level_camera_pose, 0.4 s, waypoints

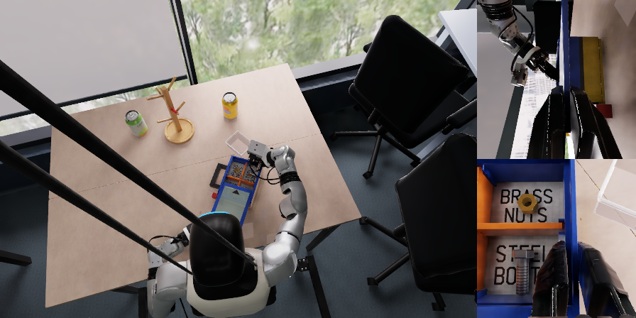R 31 978 489, -63 75 20, 32 1 95, 8. L -102 971 265, 85 2 53, -1 100 -3, 4. Camera 1041, -2 89 46, 100 2 0
R508744372437575520532501595008 L474743316585502553499600497004

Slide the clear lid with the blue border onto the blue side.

R508744372437575520532501595000 L478743326585502553500600497000
